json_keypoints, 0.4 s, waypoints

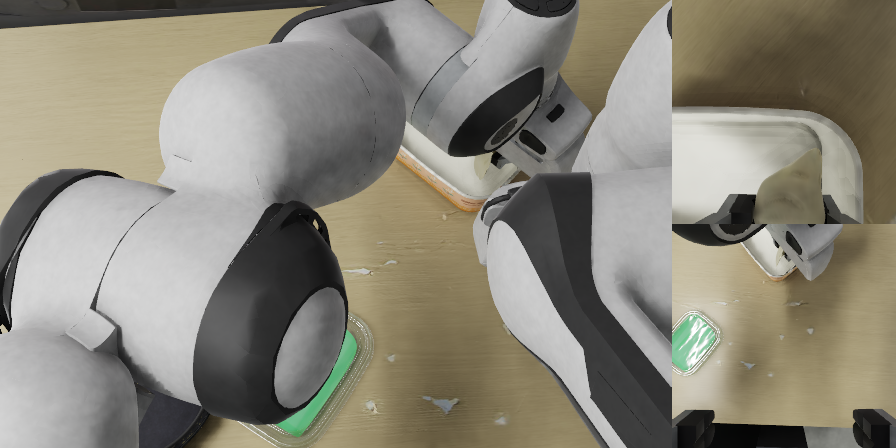R 330 -216 315, -2 -1 -100, 3 -100 1, 78. L 566 -211 63, 0 0 -100, -75 -66 0, 24. Camera 85 11 962, 41 -4 -91, -10 -100 0
{"right": {"points": [331.5, -215.6, 435.0, 327.9, -167.5, 314.7, 331.3, -265.5, 315.4]}, "left": {"points": [565.5, -211.4, 182.8, 549.1, -225.8, 62.8, 582.1, -196.7, 62.9]}}

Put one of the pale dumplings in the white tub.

{"left": {"points": [567.4, -211.3, 147.3, 551.9, -224.5, 27.2, 583.1, -197.1, 27.4]}}
